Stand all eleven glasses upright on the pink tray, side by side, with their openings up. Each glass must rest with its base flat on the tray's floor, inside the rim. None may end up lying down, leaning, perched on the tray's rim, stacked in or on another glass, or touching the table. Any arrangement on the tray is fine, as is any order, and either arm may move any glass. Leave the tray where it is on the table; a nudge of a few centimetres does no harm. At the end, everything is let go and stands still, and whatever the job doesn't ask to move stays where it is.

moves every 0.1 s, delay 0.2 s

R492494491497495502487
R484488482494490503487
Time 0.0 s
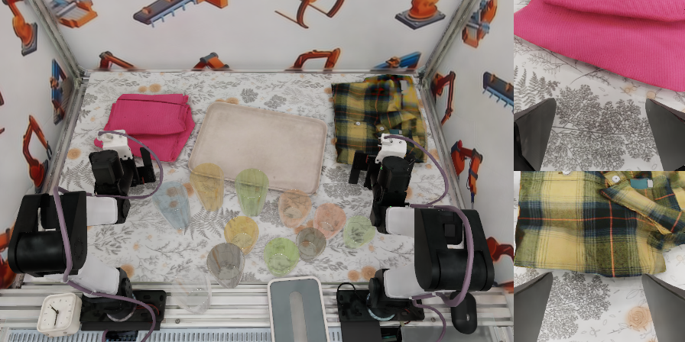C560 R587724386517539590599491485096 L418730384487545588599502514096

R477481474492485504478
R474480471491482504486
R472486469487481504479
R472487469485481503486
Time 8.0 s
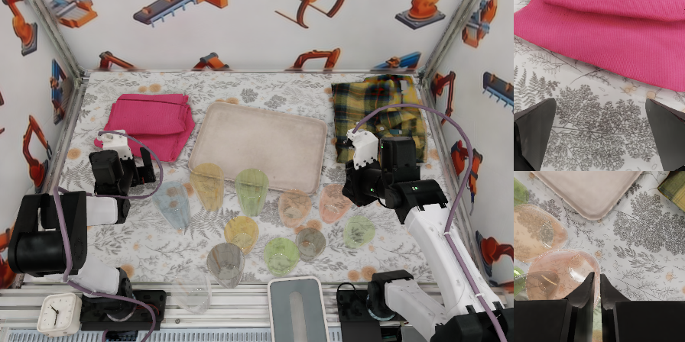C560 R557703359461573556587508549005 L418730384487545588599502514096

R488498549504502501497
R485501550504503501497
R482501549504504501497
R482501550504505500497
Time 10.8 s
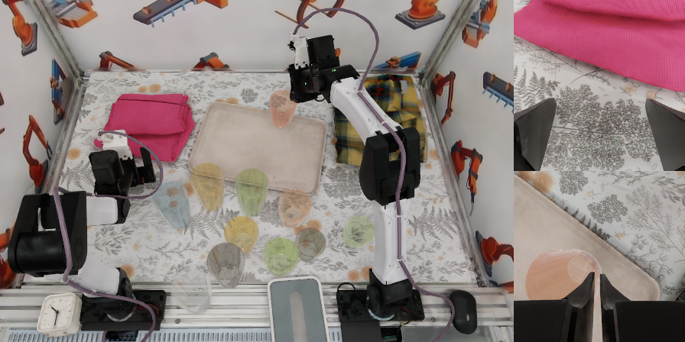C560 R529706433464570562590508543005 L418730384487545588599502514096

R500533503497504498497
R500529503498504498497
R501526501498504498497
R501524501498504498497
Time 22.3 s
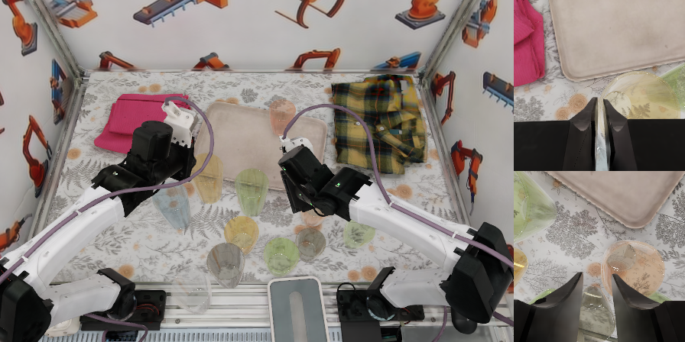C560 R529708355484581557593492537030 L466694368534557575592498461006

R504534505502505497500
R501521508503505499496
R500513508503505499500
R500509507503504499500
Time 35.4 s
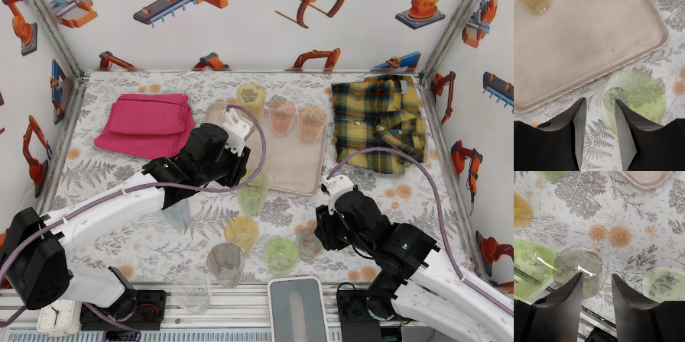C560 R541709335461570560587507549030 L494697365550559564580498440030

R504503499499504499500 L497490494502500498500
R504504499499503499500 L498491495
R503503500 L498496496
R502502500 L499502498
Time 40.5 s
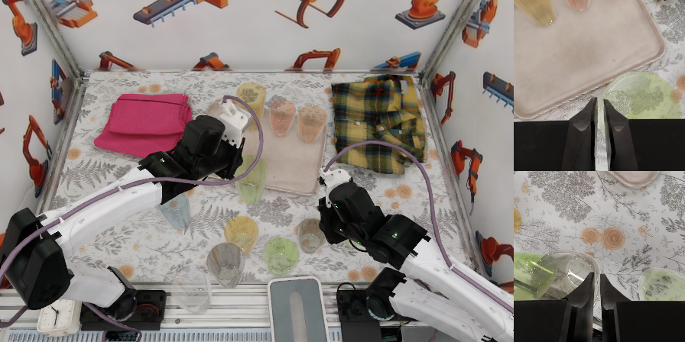C560 R542711339467574559590506543005 L494692368551556565580497440006

R476488548507501505496 L489512538498502501495
R477488549507502505496 L490508539
R478489549507503504496 L490507539499502500495
R477490548506503504496 L489509538
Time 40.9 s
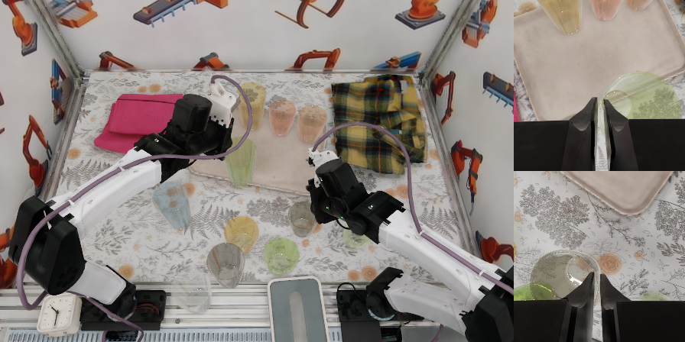C560 R538713352472576558592505538005 L487692382547556568583498444006

R478491547506503503496 L488512538498503501495
R480492547506504503496 L487513537498503501495
R481493547506504503496 L487515537497502501495
R482494547505505502496 L487516535497502501495
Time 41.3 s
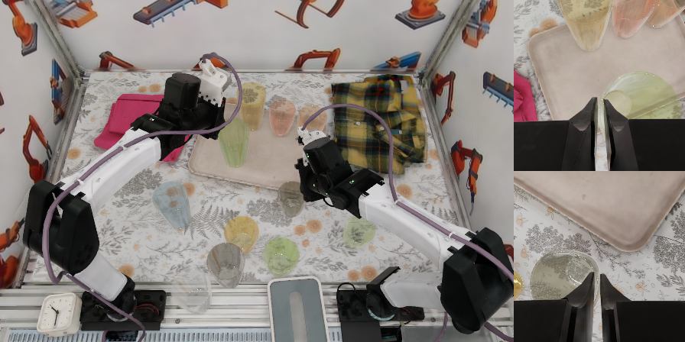C560 R532712366473575560594505535005 L482691395547555569584498445006

R482494547505505502496 L487517535496503501495
R483494547504506502496 L486517535496503501495
R485495547504507502496 L486518536496503501495
R487496547504508501496 L486519535496502501495
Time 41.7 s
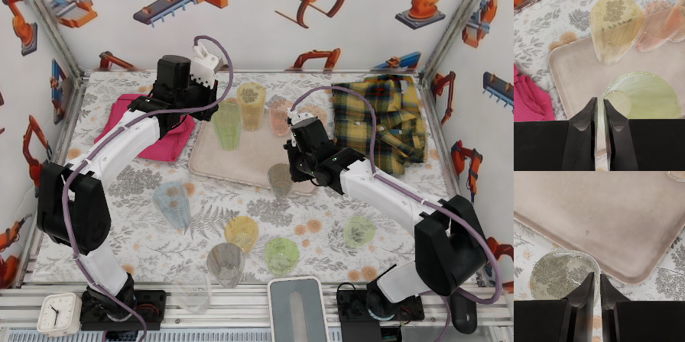C560 R526712378474574562594506533005 L477690408546554571584498446006

R487497546504508501496 L487520535495502501495
R488499545503509501496 L487521535495502501495
R489500545503510500496 L487522535494502501495
R491503544502511500496 L491525535494502501495
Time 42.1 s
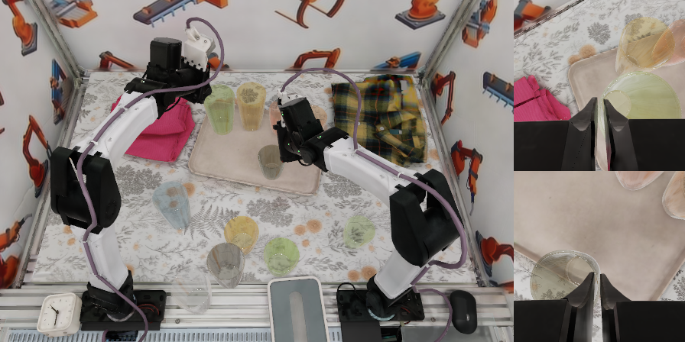C560 R520711392475573563595507530005 L472689421545553572585499447006

R493507542501511499496 L494528536494502501495
R500509528500509498496 L499529522493503501495
R502511524499509498496 L503532518493503501495
R502512521498509497496 L505533516493502501495
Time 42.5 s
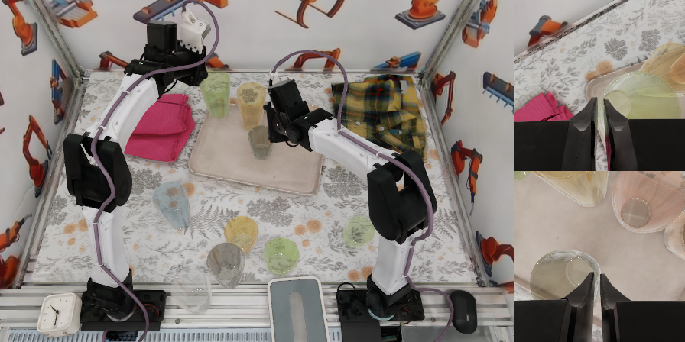C560 R515709406477571567597508525005 L470689434544552573586500448006

R500511525499509498496 L507531520494502500495
R503512518499508498496 L505531514494502500495
R507517508499506497496 L503536505493502500495
R509519503499506497496 L502538499493502500495
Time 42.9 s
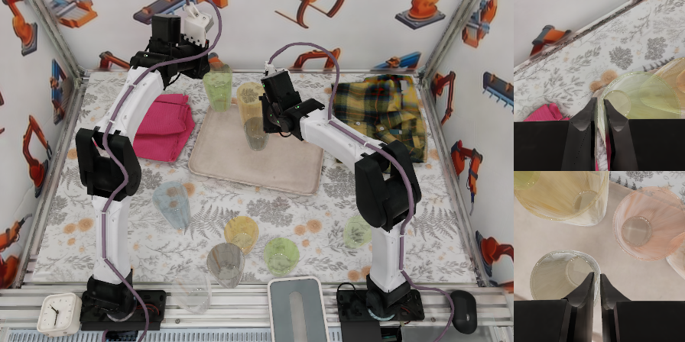C560 R512710413480571568597508521005 L471690441544552573585500448006

R508521503499505497496 L502538499494502500495
R507524503499505498496 L502541499494502500495
R507526503499505498496 L502541500495502500495
R507526503499505498496 L502537502496502500495
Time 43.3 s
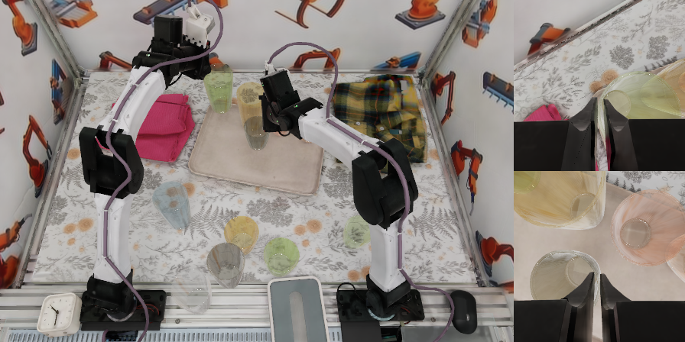C560 R513712414481571567598508520005 L471693441544554571585499448006

R507526502500505498496 L502534503497502499495
R507525503500505498496 L502532503498502499495
R507522502500505498496 L502532502497502499495
R507518503500505498496 L502529501497502500495
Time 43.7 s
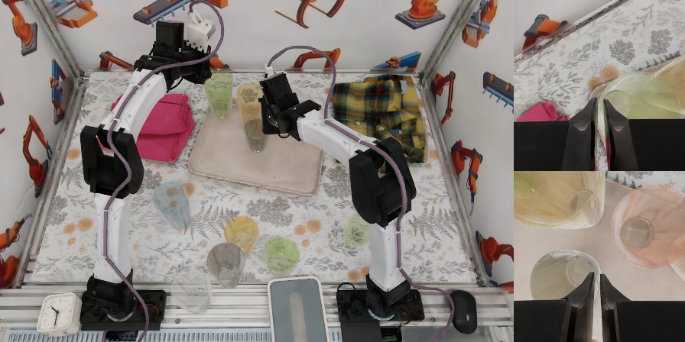C560 R513715414481572567598507520005 L471697441544555571585499448006

R507516503500505498496 L502524502
R507516502500505498496 L502524502498502500495
R507516502500505498496 L502524502497502500495
R507516502500504498496 L502524502497502500495
R506515502500504498496 L501524501497501500495
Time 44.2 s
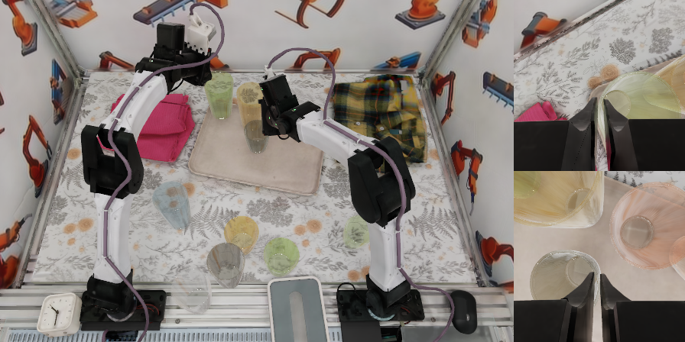C560 R513716414481572567598507519005 L471698441544556570585499448006

R505510501 L500521500497501500495
R503503502 L500514500
L500503501
hold
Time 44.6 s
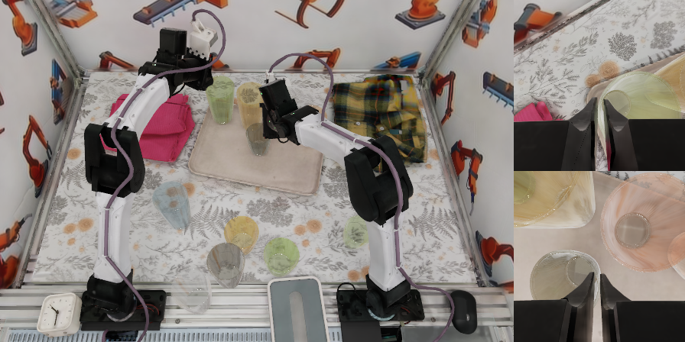C560 R514720415485572568599506516005 L472704441545557568585497447006

hold
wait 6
R500500499500499500515 L499499501500500500514
R500500499500499500515 L499499500500500500514
R500500499500499500513 L499499500500500500512
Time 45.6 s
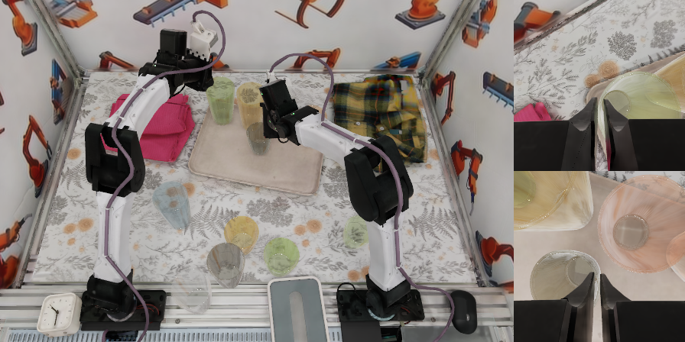C560 R514720415486572568599506515006 L472705441545557568584497446007

R499498500
R499498500
R499497500
R499498500
R499485498 L499487498
R499473496 L498475497
R500456494 L497461494
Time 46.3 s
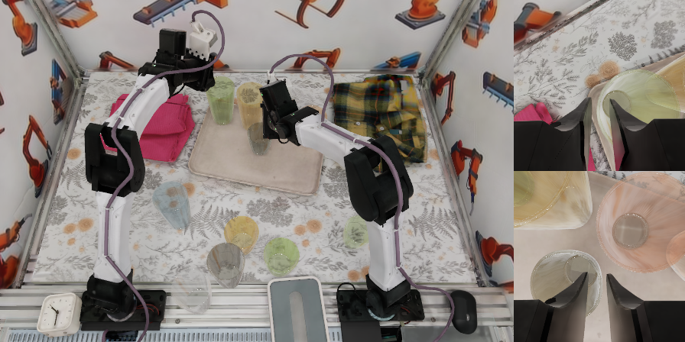C560 R515721415486572568599505515019 L471704441546557569584497446019

R499439492 L495457489
R503436485501498501500 L498472474493501502500
R509442476501496501500 L501490461490502503500
R516460466500495499500 L504511448486504504500
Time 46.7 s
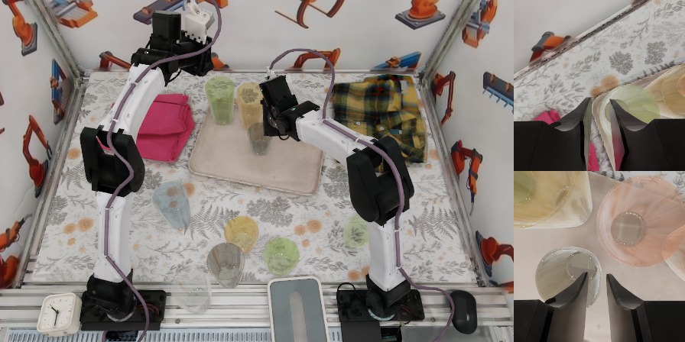C560 R515715414486573567599505515019 L471688443546551573584500446019

R518477461498493498500 L507507441488504504500
R520492457496492496500 L510495441493505503500
R519497458496491497500 L515488443497506503500
R519496459497491497505 L516489445498506503505
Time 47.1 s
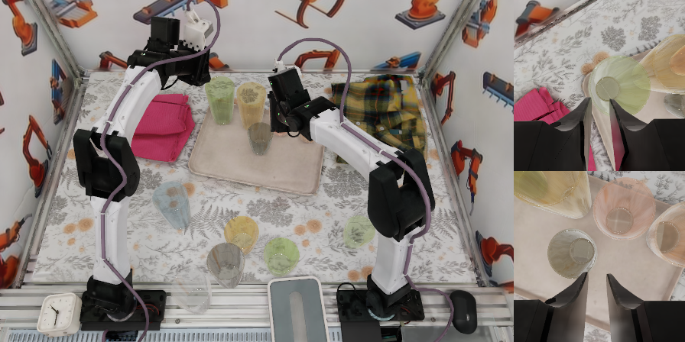C560 R519704407485571568598505517019 L470693432545561565584495446019

R519492461499491498505 L514494448498505503505
R517490464500491499505 L511498450498505503505
R517490465500491499500 L510499452499504503500
R516492466500491499500 L509498452500504503500
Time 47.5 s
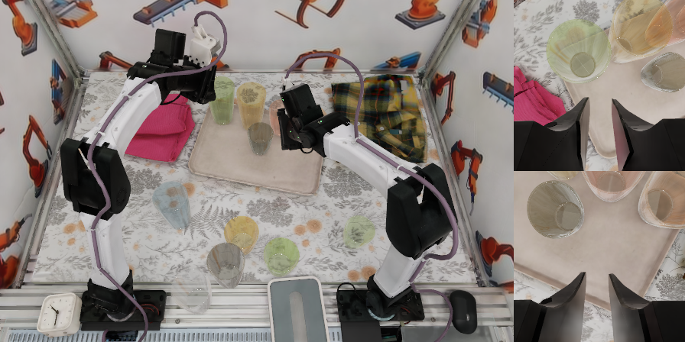C560 R526706395484575564597501523024 L474693417548566558580493441024

R516493465500491499500 L509497452500504503500
R516495464500491499505 L509497453500503504505
R516495464500490499505 L507499454500502504505
R517496464500490498500 L506502453500502504500
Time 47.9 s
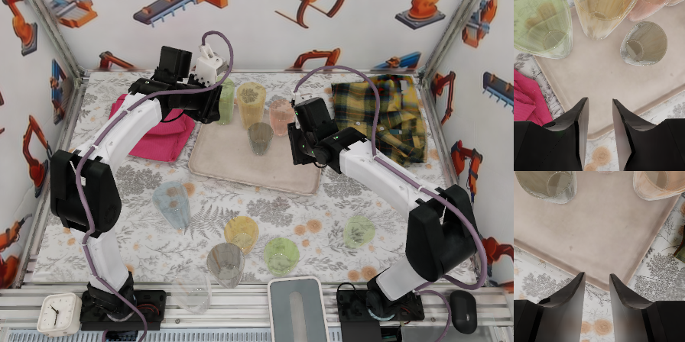C560 R532707384482576563596499529026 L477695403551569552577492436026

R517498464499490498500 L505504451499502504500
R517500462499490498500 L505504452499501504500
R518502461498490497500 L505504453499501504500
R518503459497490497500 L504505453498500504500
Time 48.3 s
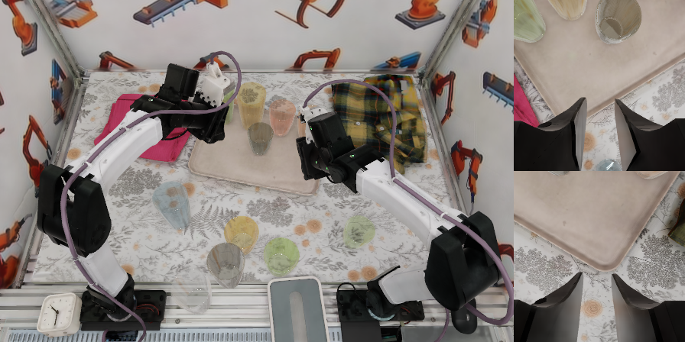C560 R537707375479575562594497535030 L481697390551571547573492432029

R518503460497490497500 L503506453498500504500
R519505459497490496500 L502508452497500503500
R519506458496490496500 L502509451497500504500
R519506458496489496500 L502509452497499504500
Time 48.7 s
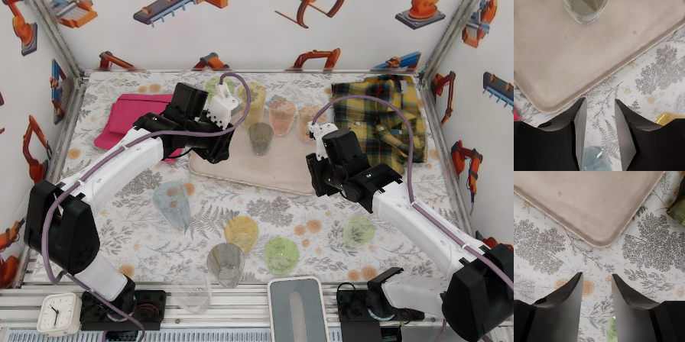C560 R543708364476576561591495541030 L484700377552574543570493428029

R519506458496489496500 L502509452497499504500
R518505456496489496500 L501510451497499504500
R518505455495489495500 L499511452497498504500
R513505466495491496500 L496508465498497504500
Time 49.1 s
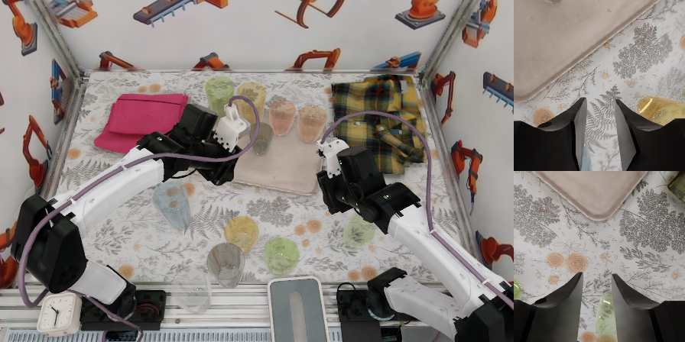C560 R548709356475576560588492547030 L487702365552576539566492426029

R512507468495492496500 L495508469498497504500
R512509469494492496500 L495509471498496504500
R513508468495492497500 L495511468498497504500
R509506474496493498500 L493508475498497504500
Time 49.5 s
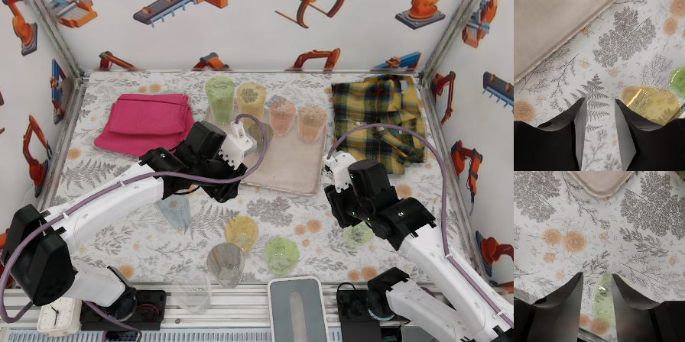C560 R552709346473577558584489553030 L490704353552578536564492424029

R508507477496494498500 L492506480499496503500
R506508478495494498500 L491506482499496503500
R507507479495494498500 L492507479499497504500
R506506480496495499500 L492507481499497503500
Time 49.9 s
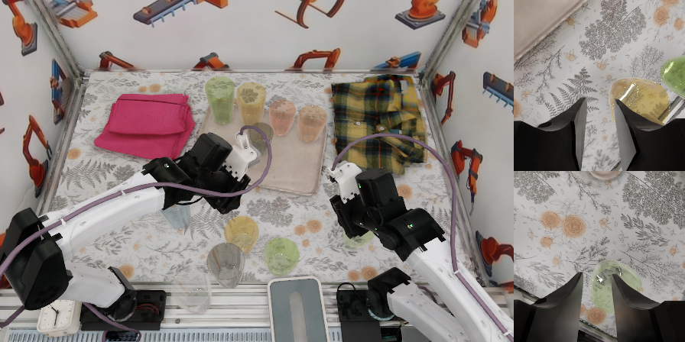C560 R555710341473578557582488556030 L491706348551579534564491423029

R505506481496495499500 L491507483499497503500
R504506481496495499500 L490507483499497503500
R504506482496495499500 L491506484500497503500
R504506483496495499500 L492505484500497503500
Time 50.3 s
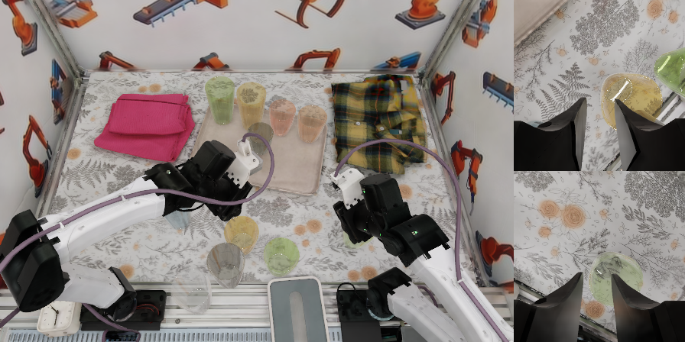C560 R557711338473578556581487558030 L492707344551580532563491423029

R503505485496495499500 L491505487500497503500
R502504487496496500500 L490504491500496503500
R501503489497496500500 L489504492500496503500
R500503489496497500500 L489504492500496503500
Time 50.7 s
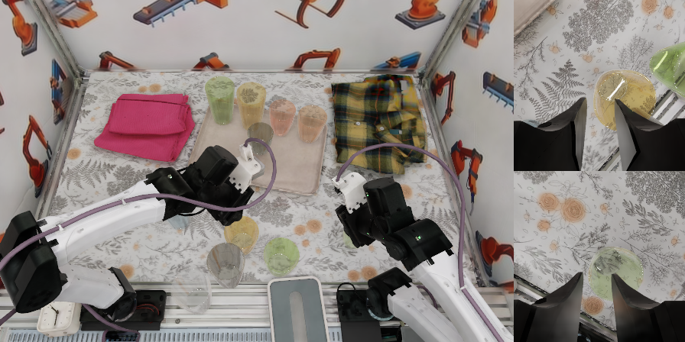C560 R558711337472578556580486559030 L492707341551580531562491422029

R499503489497497500500 L489504492501497503500
R499503489497497500500 L489504492501497503500
R499502491497497500500 L491503494500497503500
R499502494498498500500 L493502497500498502500
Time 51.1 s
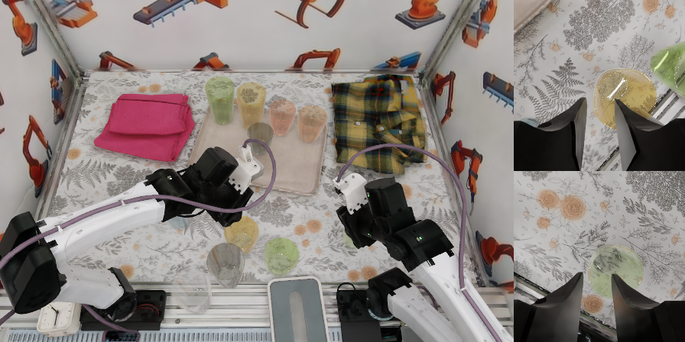C560 R559711336472579555580487559030 L492708341550580532563491423029

R499502496 L495503498
L496503497
L497502497
L498501498
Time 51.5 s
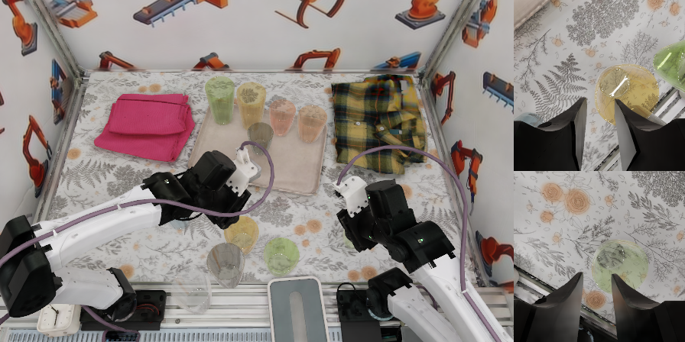C560 R559712334471580553579488561030 L490708340549580534565493425029

hold
hold
hold
hold
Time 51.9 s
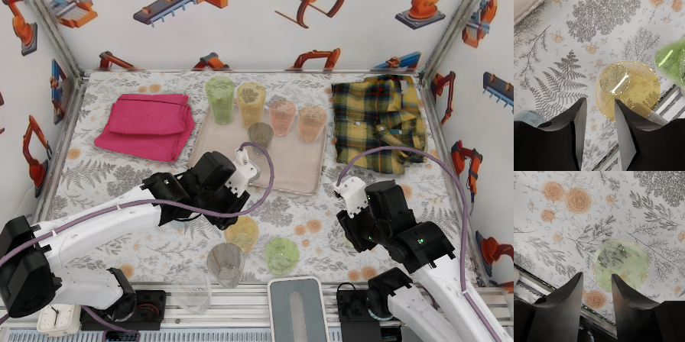C560 R558712334471580553578488561030 L490708340548581534565493425029

R498512502 L502513501
R497526503 L504527502
R497530505 L506532504
R497523510503501502500 L510528507
R496507514506502503496 L513515510502500496496
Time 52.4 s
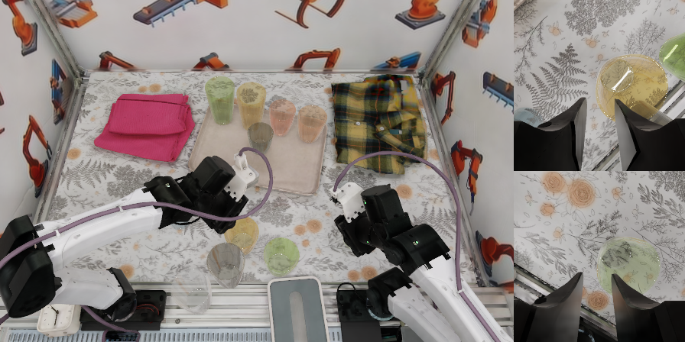C560 R559719332472582549577489563030 L488713338546583532566493425029

R495498514506502503500 L513506510503500496500
R495494512506502503500 L512500509502500496500
R497494510504502502500 L510501508502500497500
R498495509504502502500 L509502506
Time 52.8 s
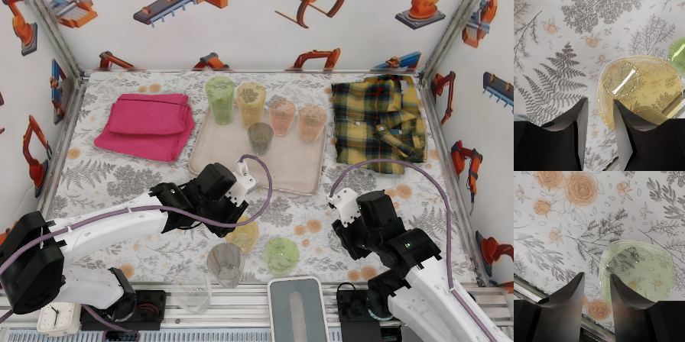C560 R558724332472582549577489563027 L488718338546583532566493425026

R499496508503502502500 L508502506
R499496506503502501494 L507501505501501498494
R499496504502501501494 L505499503500501499494
R500497503501501500476 L503498502500501499476
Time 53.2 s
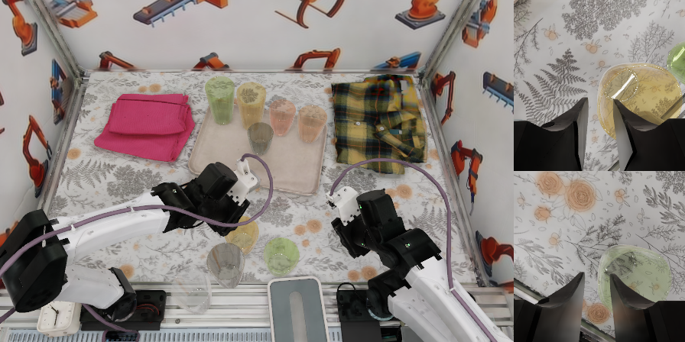C560 R557723334470581551577488563025 L490719340547582534566493425025

R501498502500502500480 L502498501500500499479
R500498501500501500492 L502497501500500499492
L501497501
L501497501
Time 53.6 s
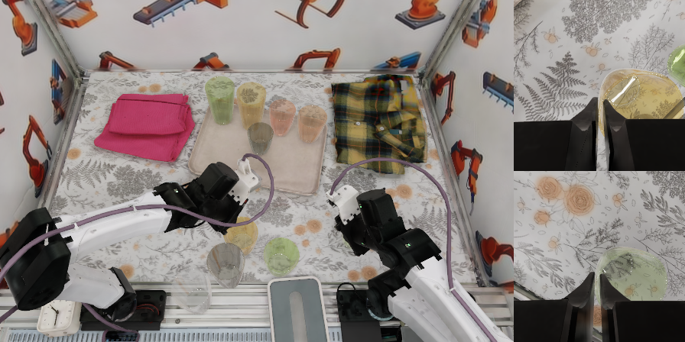C560 R557723334470580552577488562005 L490719340547582534566493425005

L501497501
R501492501 L502491500
R501486501 L502484500
R500470501 L501469500
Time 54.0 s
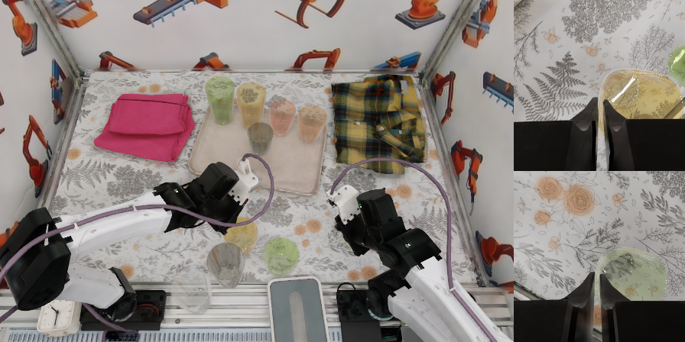C560 R557723334470580552578488562005 L490719340547581534566493425005

R501457500 L499458498
R501465498 L496467496
R503483495 L493481494
R505500491496500498497 L489495491498500503496
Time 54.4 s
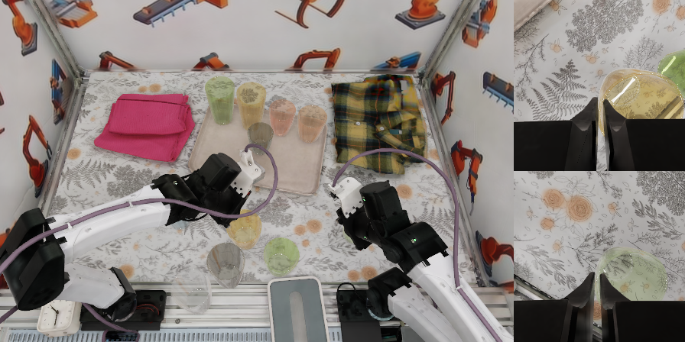C560 R556713336469578555578487562005 L493711342549580535565493425005

R505503491496500498497 L490498492498500503496
R503502494497500498497 L493496494
R503501496 L494495495
R502500497 L496494497
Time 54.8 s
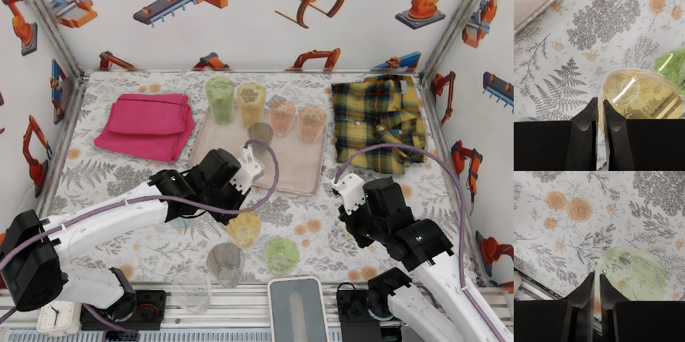C560 R557711335470579554578488562005 L492709341548581534565493425005

R501499498 L498495498
L499497499
R500497501
R499497502
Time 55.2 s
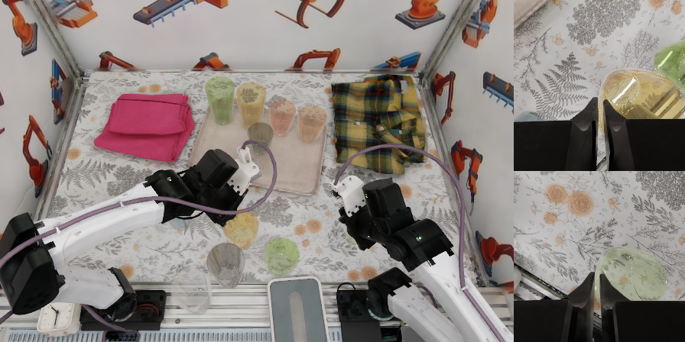C560 R557712334470580552578488562005 L491708340547581534565493425005

R499498502 L501499501
L502499501
L502499501
hold
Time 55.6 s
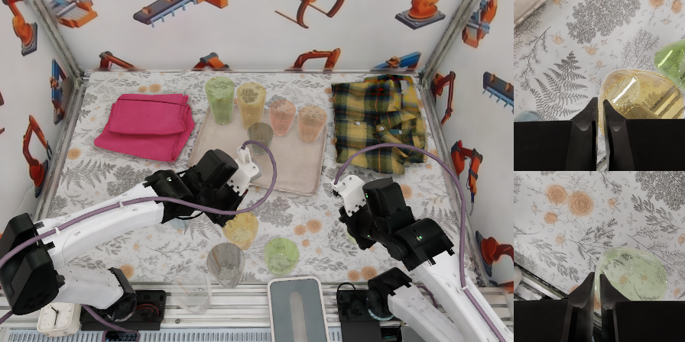C560 R557711334470580552578488562005 L491708340547582533565493425005

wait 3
R493499513 L497500515
R486499526 L494500529500498499496
R480499537 L491501541500497500496
R477496544504501502497 L490506546499497501496
R476493546506501503497 L491509544499499502496
R475491548507502503497 L492508542499500501496
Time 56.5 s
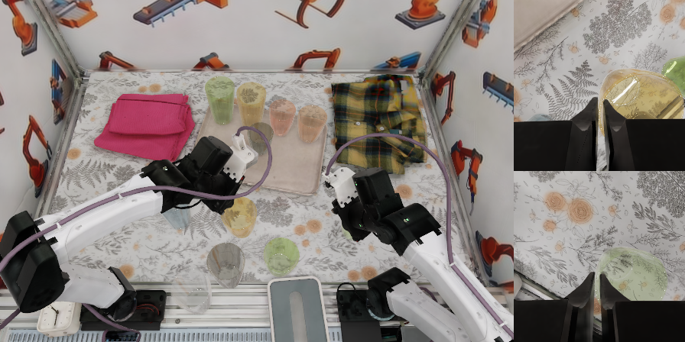C560 R554713340472584547577490563005 L489705349547580537569493428005

R474491548507501503497 L492507543499500500496
R475492547507501503497 L492507544499500500496
R475492546507501502497 L492508544499500500496
R475493545506501502497 L491509543499500501496
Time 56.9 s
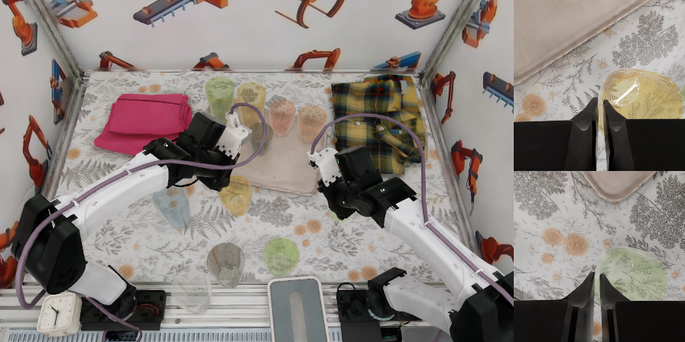C560 R548714353472584547578491562005 L486705363544581540574493433005

R475494544505501502497 L490510542498499501496
R476494543505501502497 L489511542498498501496
R476495542505501501497 L488512541497498501496
R476496541504501501497 L487514539496497501496
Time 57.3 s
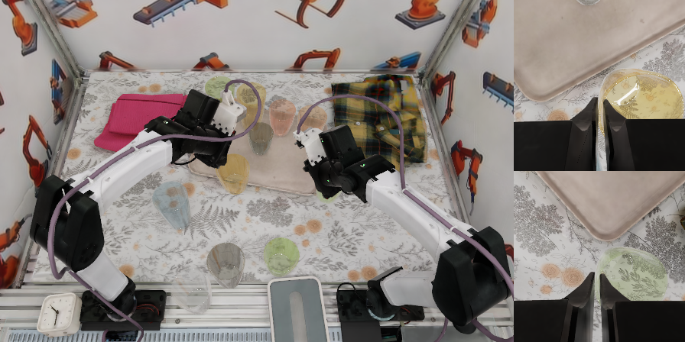C560 R541713366472583549578490562005 L484704377542580543577494436005

R475496541504501501497 L486514539496497501496
R476497541503501501497 L486515538496496501496
R476498540503501501497 L486516538495496502496
R476499539503501501497 L486517538495496502496
